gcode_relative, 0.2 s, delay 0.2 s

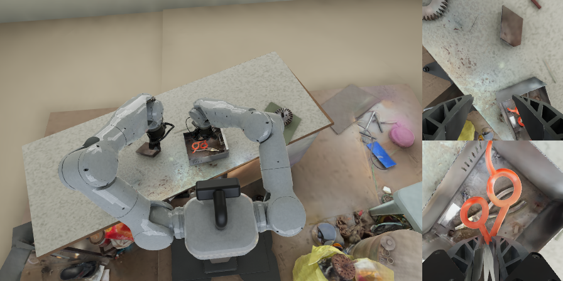R 463 23 95, 0 0 -100, 70 71 0, 10. L 370 218 255, 0 0 -100, 97 -25 0, 49. Camera -155 18 1235, 47 -1 -88, -8 -100 -2

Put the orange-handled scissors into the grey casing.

T1 G91 G1 X0.4 Y0.3 Z-12.1 A0.0 B0.0 C0.0 S0.0
T2 G91 G1 X0.0 Y0.0 Z0.0 A0.0 B0.0 C0.0 S50.2
